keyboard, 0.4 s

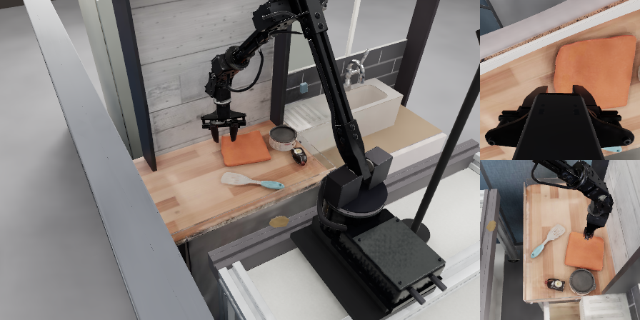R -37 549 721, 0 100 -2, 99 0 12, 27. Camera 601, 0 65 76, 100 0 0

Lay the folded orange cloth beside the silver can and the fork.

> a1 r47 s8
